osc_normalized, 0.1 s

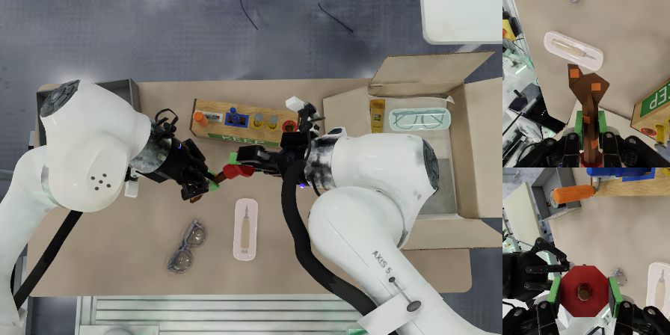R 530 24 250, 10 76 -64, -17 -62 -76, 57. L 494 93 203, -28 -50 -82, 90 16 -40, 19. Camera 445 -2 904, 11 1 -99, 1 -100 -1

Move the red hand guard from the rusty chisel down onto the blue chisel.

[0.003, -0.001, 0.001, 0.000, 0.000, 0.000, 0.62, 0.001, 0.000, 0.002, 0.000, 0.000, 0.000, 1.00]
